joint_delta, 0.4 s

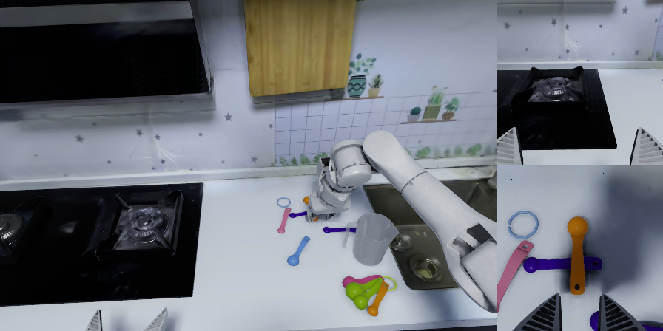R joints 3 -30 -45 -70 106 -67 -60, 662 -188 45, 37 2 -93, 5 -100 0, 39. L joints 128 -3 -9 -163 -5 17 -6, 334 260 168, 92 -1 -39, -2 -100 -1, 119. Camera 10 26 807, 76 -1 -64, -5 -100 -3

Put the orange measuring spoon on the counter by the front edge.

R521492461507514520515502
